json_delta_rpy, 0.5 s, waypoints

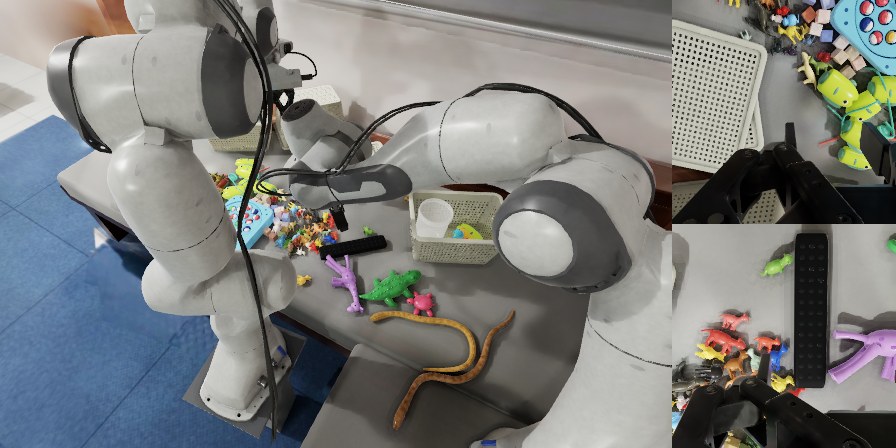R 350 228 161, 14 -20 -97, -81 -59 0, 88. L 492 493 289, -1 -1 -100, -57 82 0, 51. Camera -200 5 859, 58 25 -77, 39 -92 0

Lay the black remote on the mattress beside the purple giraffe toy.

{"right": {"position": {"x": 0.9, "y": -1.8, "z": 2.8}, "rotation": {"roll": 0.1, "pitch": 0.0, "yaw": 0.3}}, "left": {"position": {"x": 0.4, "y": 0.3, "z": -0.7}, "rotation": {"roll": 0.4, "pitch": 0.0, "yaw": 0.1}}}
